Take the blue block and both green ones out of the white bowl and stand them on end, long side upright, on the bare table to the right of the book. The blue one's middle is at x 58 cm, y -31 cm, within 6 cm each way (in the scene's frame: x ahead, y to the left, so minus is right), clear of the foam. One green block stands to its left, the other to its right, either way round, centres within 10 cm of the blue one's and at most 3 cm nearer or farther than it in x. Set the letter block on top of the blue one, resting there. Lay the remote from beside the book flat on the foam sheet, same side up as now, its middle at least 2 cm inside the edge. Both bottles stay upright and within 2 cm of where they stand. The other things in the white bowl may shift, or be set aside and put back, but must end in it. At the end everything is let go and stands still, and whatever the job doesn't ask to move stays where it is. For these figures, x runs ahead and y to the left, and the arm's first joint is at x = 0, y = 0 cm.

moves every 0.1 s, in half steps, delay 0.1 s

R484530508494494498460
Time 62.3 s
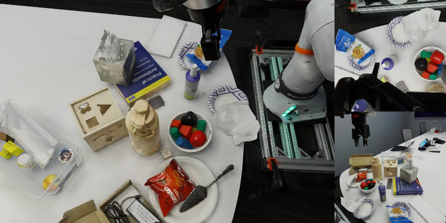C563 R528612351531593519491523403089e622540357

R470560515490488497460
R446606528481476496460
R431640539472470495460
R422662545472466495460
R419670545476464495460
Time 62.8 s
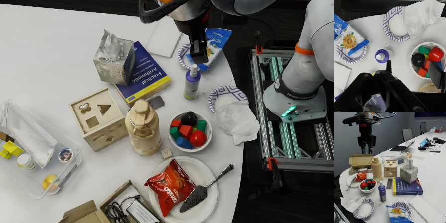C563 R520626355530594514502514401054e616539358

R421672542480462498460
R421670542483460500461
R427666544486460502471
R430662546488460504480
R439658545492462504489
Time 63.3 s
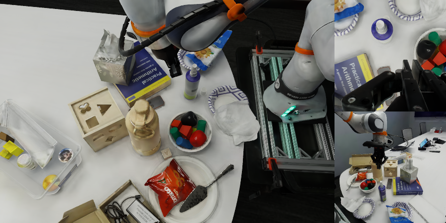C563 R506658361528596508524501403007e594538361

R444656544497464505500
R451652541499466504500
R456652538501468506500
R470636532500474503500
R479622529500482503500
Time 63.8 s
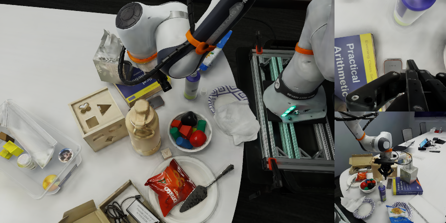C563 R497690368522597511544500410000e571545363

R490594525500488503500
R492570521500492503500
R492538519
R490516515
R488500514
